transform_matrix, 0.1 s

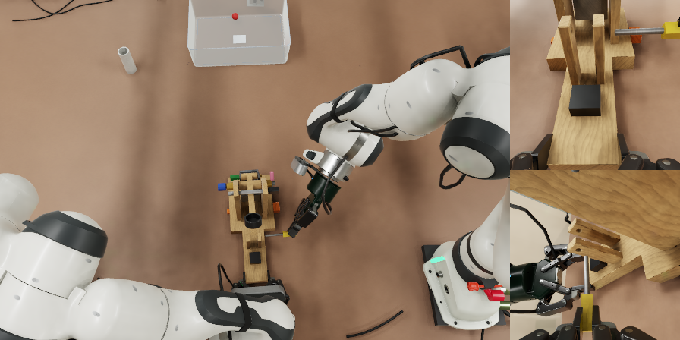R 82 -101 82, -70 55 -45, 55 2 -83, 12. L -22 -6 20, 77 6 -64, 7 -100 -1, 61. Camera -239 -15 1154, 42 1 -91, 0 -100 -1
right matrix: 0.450 0.554 -0.700 0.082 0.833 0.023 0.553 -0.101 0.323 -0.832 -0.451 0.082; gripper: 0.012
left matrix: 0.637 0.073 0.767 -0.022 0.041 -0.997 0.061 -0.006 0.769 -0.007 -0.639 0.020; gripper: 0.061

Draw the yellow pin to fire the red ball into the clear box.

right matrix: 0.450 0.542 -0.710 0.077 0.831 0.037 0.555 -0.109 0.327 -0.840 -0.434 0.088; gripper: 0.000
left matrix: 0.638 0.074 0.767 -0.021 0.043 -0.997 0.060 -0.004 0.769 -0.005 -0.639 0.018; gripper: 0.021
